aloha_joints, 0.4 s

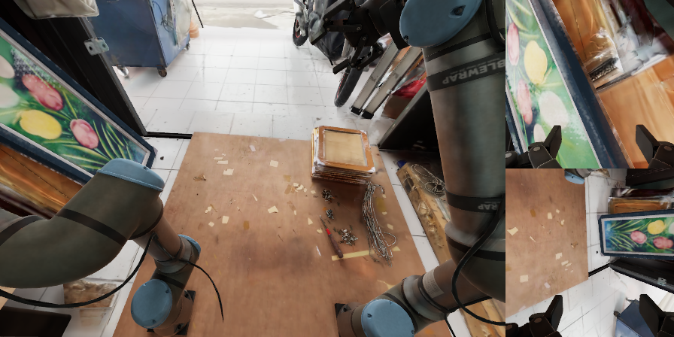R joints -61 -96 -39 -102 119 -137, 466 -88 740, 17 67 -73, 2 74 68, 87. L joints -13 -90 -66 -66 73 -156, 340 896 665, 42 63 -66, -76 64 13, 87. Camera -60 40 954, 63 4 -77, 7 -100 0
[-0.219, -1.570, -1.159, -1.144, 1.269, -2.727, 0.99, -1.067, -1.667, -0.687, -1.776, 2.072, -2.394, 1.00]

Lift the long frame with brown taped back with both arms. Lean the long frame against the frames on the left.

[-0.259, -1.469, -1.234, -1.066, 1.279, -2.867, 1.00, -1.067, -1.667, -0.687, -1.776, 2.072, -2.394, 1.00]
